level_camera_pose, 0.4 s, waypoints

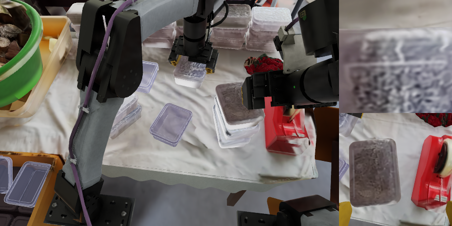R 199 347 290, -3 82 57, 100 1 5, 93. L 48 460 502, 2 99 16, 95 3 -32, 82. Camera 566, -4 81 58, 100 5 0
R550587323497582557600501505093 L512615376502599516595503468082

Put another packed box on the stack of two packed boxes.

R550587322497582557600501505093 L474598357511598516579500439062
